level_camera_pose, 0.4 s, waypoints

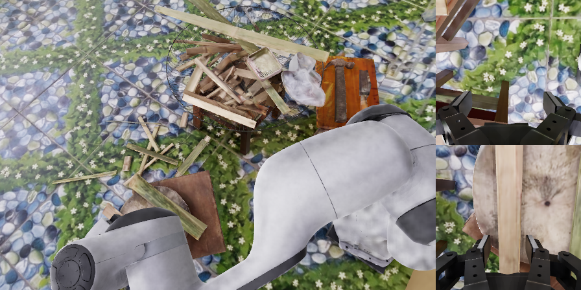R -174 686 -1, 6 100 8, 59 -9 80, 42. L -127 670 -169, 1 100 -3, 79 -2 -61, 85. Camera 987, -2 92 38, 100 2 0
R457671250506600508559491580042 L468667208501600497579498439085

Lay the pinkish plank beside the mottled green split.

R458668250505600508559490580042
